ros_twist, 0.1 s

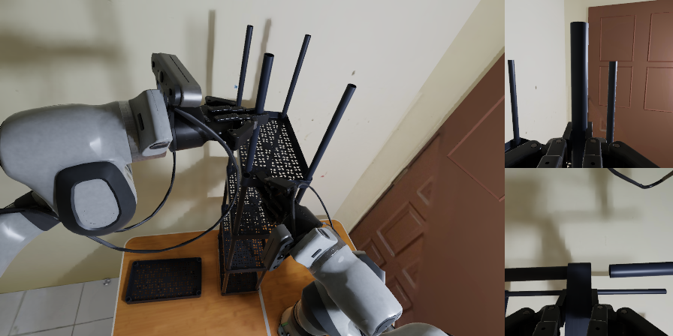R 192 -211 770, 95 31 3, -3 -1 100, 28. L 201 -176 943, 15 -99 0, -99 -15 0, 16. Camera -152 2 1174, 65 -35 -67, -32 -93 17

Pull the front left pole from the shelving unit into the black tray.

right_twist: {linear: {x: 0.000, y: 0.000, z: 0.000}, angular: {x: 0.00, y: 0.00, z: 0.00}}
right_gripper: {position: 0.000}
left_twist: {linear: {x: -0.007, y: 0.000, z: 0.026}, angular: {x: 0.00, y: 0.00, z: 0.00}}
left_gripper: {position: 0.000}
